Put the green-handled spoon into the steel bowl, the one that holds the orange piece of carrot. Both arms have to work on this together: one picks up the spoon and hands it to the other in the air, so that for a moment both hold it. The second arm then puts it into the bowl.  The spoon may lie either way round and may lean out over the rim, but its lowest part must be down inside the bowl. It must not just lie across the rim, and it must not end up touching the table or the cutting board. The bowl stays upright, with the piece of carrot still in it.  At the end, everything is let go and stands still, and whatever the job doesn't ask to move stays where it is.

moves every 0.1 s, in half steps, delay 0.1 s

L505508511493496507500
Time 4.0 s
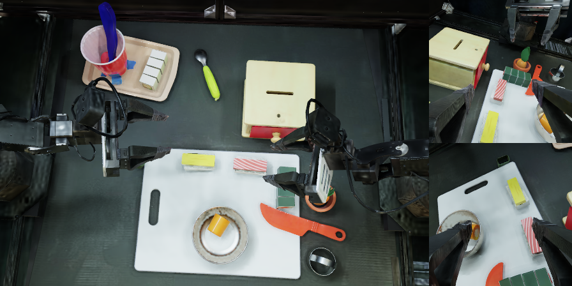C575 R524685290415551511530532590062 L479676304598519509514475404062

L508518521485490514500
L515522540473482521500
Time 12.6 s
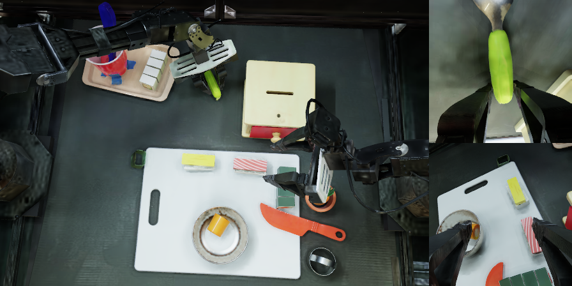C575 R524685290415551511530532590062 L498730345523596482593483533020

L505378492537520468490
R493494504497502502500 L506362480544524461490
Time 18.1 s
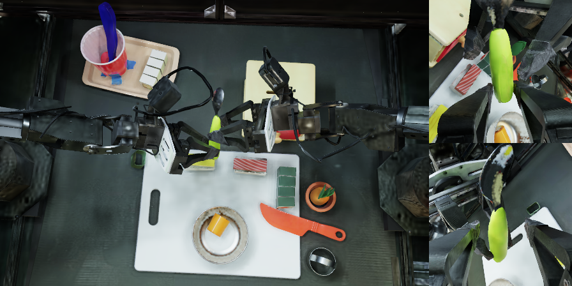C575 R497677305404529503523571566046 L500684298590544504534437430020

R497500495
R497498495
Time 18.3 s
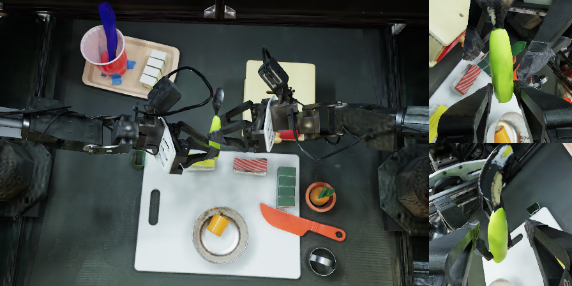C575 R497677305404529503523571566046 L500684298590544504534437430020

R497498495
R497498495
R497500495
hold
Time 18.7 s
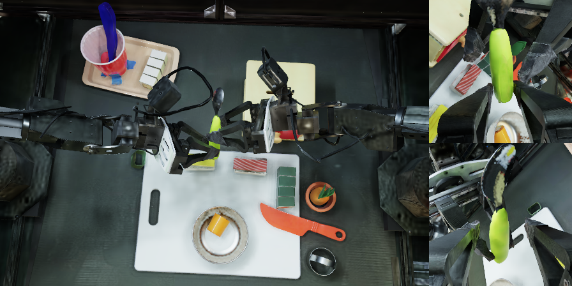C575 R497677304404528503523571566046 L500684298590544504534437430020

hold
hold
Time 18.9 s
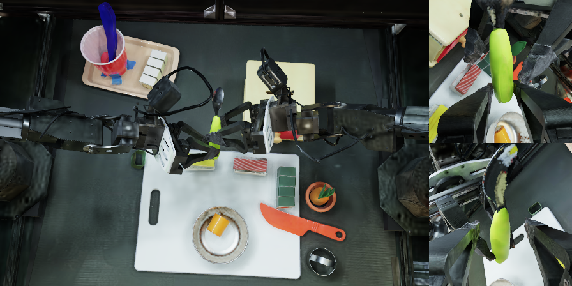C575 R497677304404528502523571566046 L500684298590544504534437430020

hold
R500500500500500500460
R500500500500502500460
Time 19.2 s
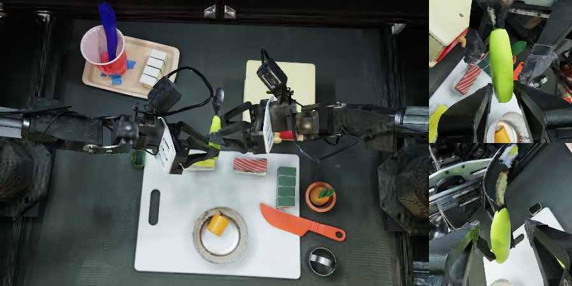C575 R497677304404528502523571567038 L500684298590544504534437430020

R501500502500502500470
R500500500498500501482
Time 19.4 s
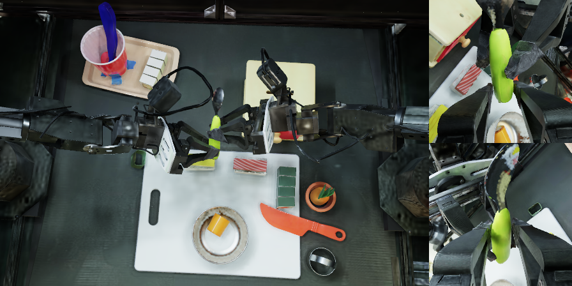C575 R497677304404528503523571567019 L500684299590544504534437430020

R503502501497500499482
R502500499498500501482
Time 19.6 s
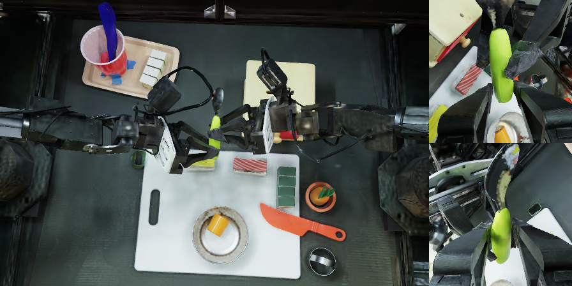C575 R497677304404528503523571567019 L500684299590544504534437430020

hold
hold
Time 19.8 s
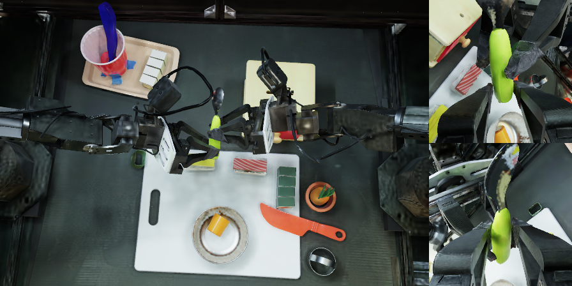C575 R497677304404528503522571567019 L500684299590544504534437430020

hold
hold
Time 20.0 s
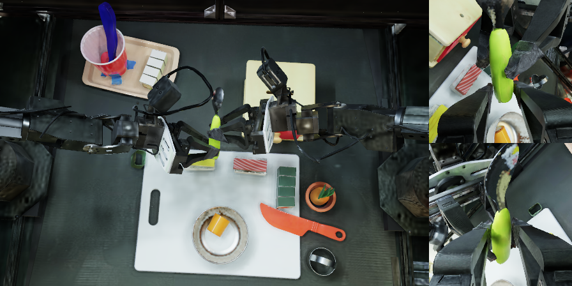C575 R497677304404528503522571567019 L500684299590544504534437430020

hold
hold
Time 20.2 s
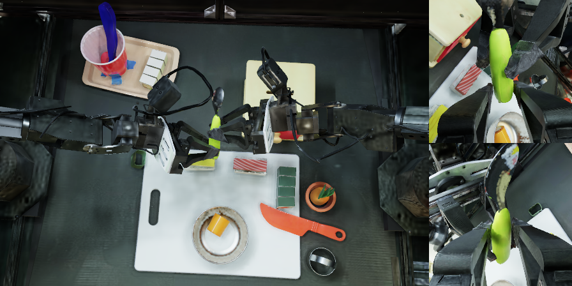C575 R497677304404528503522571566019 L500684299590544504534437430020

L500500500500500500514
L500500500500500500514
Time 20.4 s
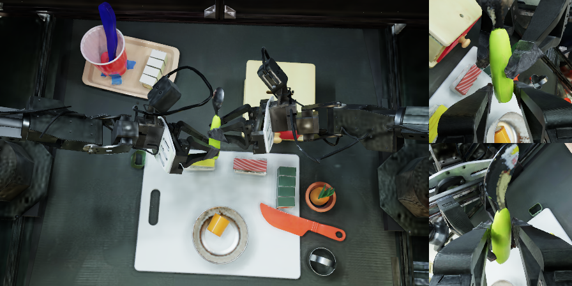C575 R497677304404527503522572566019 L500684299590544504534437430021

L500502500500500500511
R500504500
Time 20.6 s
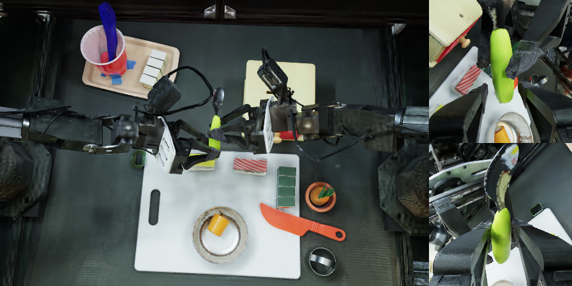C575 R497677304404527502522572566019 L500684299590544504534437430032

hold
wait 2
L478500499500500500523
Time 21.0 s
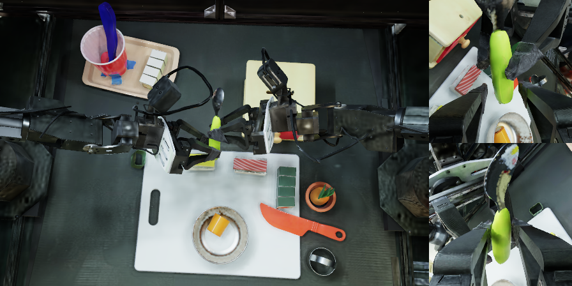C575 R497677304404528502522572566019 L500684299590544504534437430032

L454502498500500500523
R500502486510498494490 L434504496498500501518
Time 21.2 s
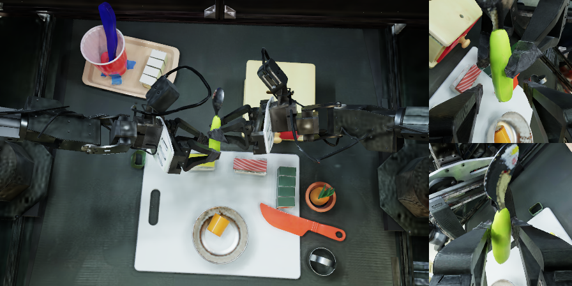C575 R497677304404528502522572566019 L498684299590543504534437430048

R500502469519496488490 L425506497498500501507
R498498440533488482490 L420508496
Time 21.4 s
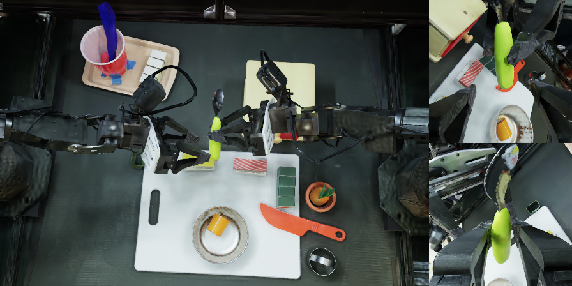C575 R497679302405532503525567570019 L491683298590543504533436431060

R496492422543484478490 L420510496
R497490415545478474490 L432510497
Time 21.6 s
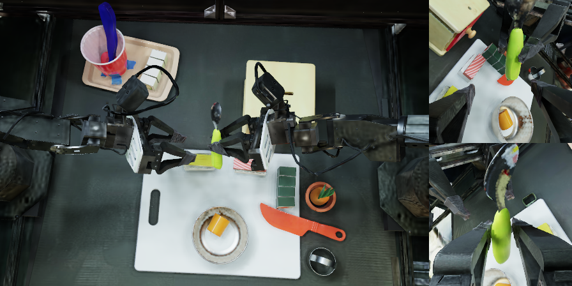C575 R497680297407538503526559577019 L486682298591542504533436431060

R495494413541476472490 L446514496
R495500420540474470490 L467516497
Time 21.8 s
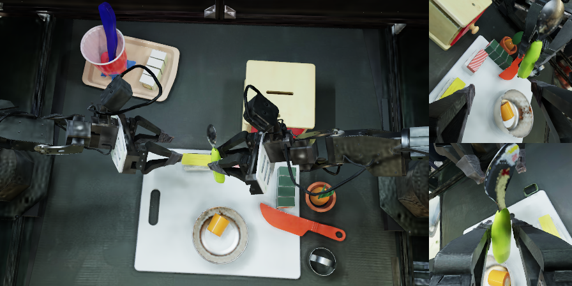C575 R497681289411546502525545585019 L481682298591542504533436431060

R495504423539472468490 L482516497
R496514422532470464490 L492516498
